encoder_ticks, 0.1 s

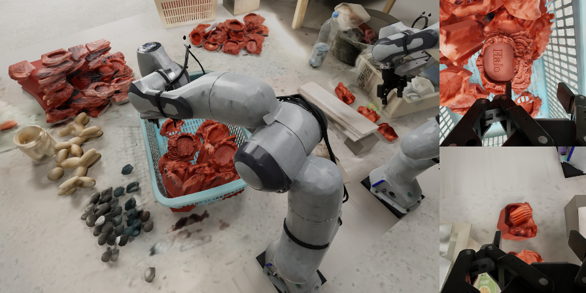R joints -16 -5 -14 -138 -18 101 -13, 251 -537 199, -58 -1 -81, 12 99 -10, 87. L joints 19 15 -7 -99 4 115 36, 617 454 283, 0 3 -100, 45 90 2, 61. Camera -19 605 1035, 48 -30 -82, -53 -85 0
1864,1996,1884,481,1841,3199,1898,87,2267,2215,1965,917,2093,3352,2459,61

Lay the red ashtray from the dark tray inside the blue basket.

1864,1996,1884,481,1840,3199,1898,88,2269,2214,1965,913,2080,3357,2470,62
